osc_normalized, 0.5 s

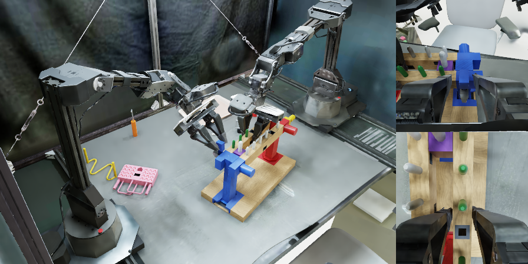R -61 -4 158, -7 26 -96, 98 21 -1, 22. L -61 112 193, -82 -18 -54, -21 98 -2, 29. Camera -573 586 755, 63 -49 -60, -62 -79 0

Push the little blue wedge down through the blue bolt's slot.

[0.004, 0.001, -0.001, 0.000, 0.000, 0.000, -0.14, 0.056, 0.010, 0.024, 0.001, 0.000, 0.000, 0.08]
